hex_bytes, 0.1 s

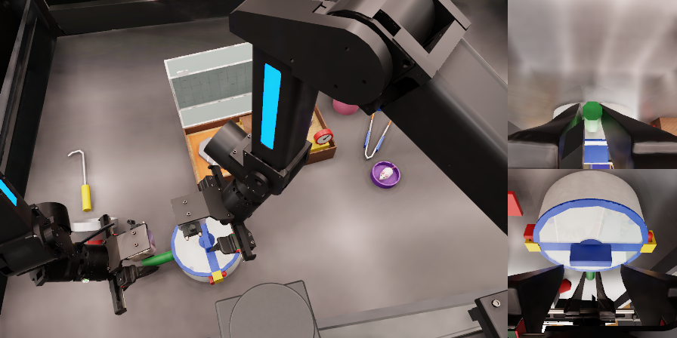R -77 625 217, -51 84 -20, 35 -1 -94, 59. L -190 683 179, 61 76 20, -33 1 95, 17. Camera 713, 0 88 48, 100 0 0

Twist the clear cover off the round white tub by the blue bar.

8097EC83F80B7FA7FE4A0800800800800800800FFF
